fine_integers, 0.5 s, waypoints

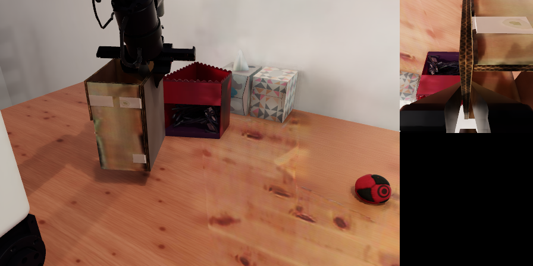R 385 101 197, 46 24 -86, -45 89 1, 8. Camera -57 -273 394, 75 46 -47, 52 -85 0
38503,10126,19660,-5968,25403,1802,816

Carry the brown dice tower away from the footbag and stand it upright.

37998,17654,19743,-2960,25806,832,0
